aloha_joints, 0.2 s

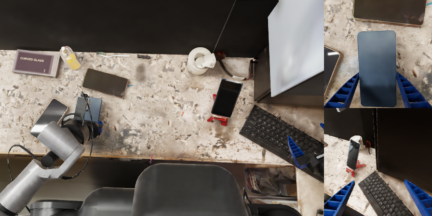R joints 46 -37 -47 -124 74 -59 33, 243 -413 256, 75 32 -58, 39 -92 -1, 102. L joints 6 50 -21 -126 -155 -71 -123, 289 280 48, 37 -2 -93, -8 -100 -1, 73. Camera 133 9 1164, 19 1 -98, 3 -100 0
[0.113, 0.880, -0.362, -2.194, -2.714, -1.245, -2.148, 0.71, 0.810, -0.647, -0.821, -2.156, 1.295, -1.022, 0.584, 1.00]

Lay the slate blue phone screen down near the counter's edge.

[0.223, 0.902, -0.358, -2.227, -2.747, -1.201, -2.223, 0.51, 0.810, -0.647, -0.821, -2.156, 1.295, -1.022, 0.584, 1.00]
